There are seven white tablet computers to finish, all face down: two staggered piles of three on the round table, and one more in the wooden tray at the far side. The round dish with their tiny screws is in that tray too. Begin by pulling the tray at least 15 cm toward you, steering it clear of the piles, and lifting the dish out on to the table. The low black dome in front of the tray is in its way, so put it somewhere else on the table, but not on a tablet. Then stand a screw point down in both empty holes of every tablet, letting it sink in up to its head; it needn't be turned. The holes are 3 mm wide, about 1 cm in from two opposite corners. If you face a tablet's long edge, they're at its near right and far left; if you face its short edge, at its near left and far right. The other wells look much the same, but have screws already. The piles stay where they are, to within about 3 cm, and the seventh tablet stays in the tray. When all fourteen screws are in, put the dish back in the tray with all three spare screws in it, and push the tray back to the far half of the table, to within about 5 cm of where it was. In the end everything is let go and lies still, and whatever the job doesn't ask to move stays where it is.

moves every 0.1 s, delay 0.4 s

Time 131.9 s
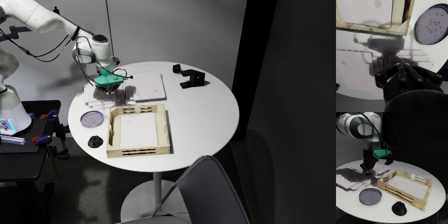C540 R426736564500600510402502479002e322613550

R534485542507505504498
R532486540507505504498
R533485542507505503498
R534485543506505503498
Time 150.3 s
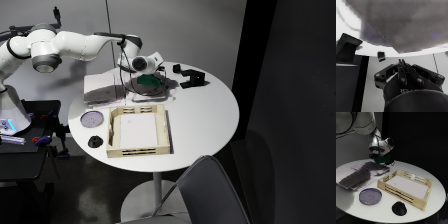C540 R485731625522557579404499527007e366651540

R456503458487511504500
R454503456486511505500
R453503454486511505500
R456503457488511505500
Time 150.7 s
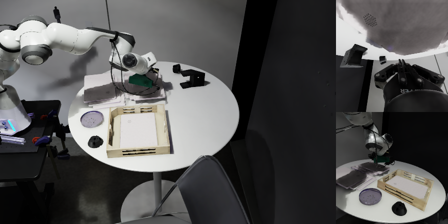C540 R478730615527564572407498536007e359641538

R455502456488511505500
R454502454487512505500
R457503457488511505500
R456503456488511505500
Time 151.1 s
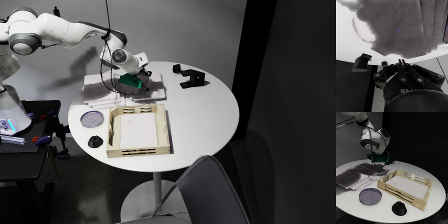C540 R470731605530572562411498546007e350631540

R455503455488512506500
R458503458488511505500
R456504456488511506500
R455504455487511506500
